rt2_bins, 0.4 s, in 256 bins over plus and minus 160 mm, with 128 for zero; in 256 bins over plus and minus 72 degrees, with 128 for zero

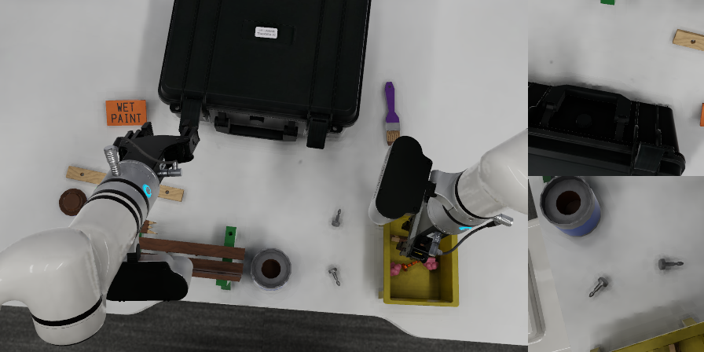R 308 -179 71, -9 14 -99, 97 -22 -12, 25. L 388 148 184, 66 -6 -75, -11 98 -18, 47. Camera 156 3 975, 23 2 -97, 10 -99 0

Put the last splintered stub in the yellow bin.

0 128 128 128 128 128 128 153 113 174 80 116 160 191 55
